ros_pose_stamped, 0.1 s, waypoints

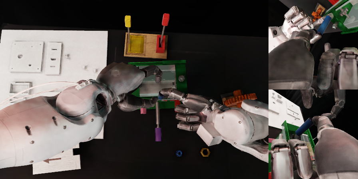R 409 -28 222, 23 97 -1, 0 1 100, 47, tips -48 -70 200, -44 -125 200, -20 -78 101, 0 -78 92, 18 -85 81. L 417 -2 259, -8 -60 -80, 99 -14 1, 36, tips -50 76 196, -48 121 197, -20 76 99, 0 77 93, 18 84 83. Camera 248 51 965, 24 0 -97, 0 -100 0
right_pose: {position: {x: 0.4094, y: -0.0275, z: 0.2218}, orientation: {x: 0.082, y: 0.705, z: 0.699, w: 0.084}}
right_gripper: {position: 0.0468}
right_thumb: {thumb_x: -0.0479, thumb_y: -0.0701, thumb_z: 0.2002}
right_index: {index_x: -0.0444, index_y: -0.1249, index_z: 0.1998}
right_middle: {middle_x: -0.0199, middle_y: -0.0775, middle_z: 0.1006}
right_ring: {ring_x: -0.0002, ring_y: -0.0779, ring_z: 0.0923}
right_little: {little_x: 0.0182, little_y: -0.0849, little_z: 0.0809}
left_pose: {position: {x: 0.4173, y: -0.0016, z: 0.2593}, orientation: {x: 0.718, y: 0.619, z: -0.239, w: 0.211}}
left_gripper: {position: 0.0358}
left_thumb: {thumb_x: -0.0502, thumb_y: 0.0758, thumb_z: 0.1961}
left_index: {index_x: -0.0476, index_y: 0.1215, index_z: 0.1967}
left_middle: {middle_x: -0.0202, middle_y: 0.0758, middle_z: 0.0988}
left_ring: {ring_x: -0.0004, ring_y: 0.0768, ring_z: 0.0931}
left_little: {little_x: 0.0184, little_y: 0.0835, little_z: 0.0827}

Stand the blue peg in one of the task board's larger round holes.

right_pose: {position: {x: 0.4098, y: -0.0282, z: 0.2223}, orientation: {x: 0.081, y: 0.707, z: 0.698, w: 0.083}}
right_gripper: {position: 0.0344}
right_thumb: {thumb_x: -0.0483, thumb_y: -0.0692, thumb_z: 0.2004}
right_index: {index_x: -0.0445, index_y: -0.1252, index_z: 0.1999}
left_pose: {position: {x: 0.4171, y: -0.0017, z: 0.2593}, orientation: {x: 0.718, y: 0.619, z: -0.238, w: 0.211}}
left_gripper: {position: 0.0346}
left_thumb: {thumb_x: -0.0506, thumb_y: 0.0750, thumb_z: 0.1962}
left_index: {index_x: -0.0472, index_y: 0.1205, index_z: 0.1965}
